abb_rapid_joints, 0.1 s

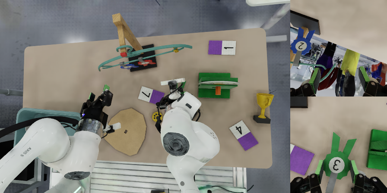R joints 38 -2 -16 -142 -34 162 47, 518 -195 58, 45 1 -89, 11 -99 5, 58. L joints -30 -5 -5 -135 81 148 51, 531 116 151, 78 9 -62, -35 89 -31, 78. Camera 467 -210 860, 5 19 -98, 1 -98 -19
T_ROB_R: MoveAbsJ [37.6,-2.3,-15.9,-142.5,-34.0,162.0,46.8], vmax, fine, tool0;
T_ROB_R: g_MoveTo 57.6;
T_ROB_L: MoveAbsJ [-30.3,-5.0,-4.7,-135.0,80.8,148.3,50.9], vmax, fine, tool0;
T_ROB_L: g_MoveTo 77.7;

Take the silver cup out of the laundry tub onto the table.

T_ROB_R: MoveAbsJ [37.5,-2.0,-15.9,-142.1,-35.7,162.4,45.3], vmax, fine, tool0;
T_ROB_R: g_MoveTo 17.5;
T_ROB_L: MoveAbsJ [-29.8,-7.8,-3.6,-137.6,76.9,150.2,53.9], vmax, fine, tool0;
T_ROB_L: g_MoveTo 78.2;
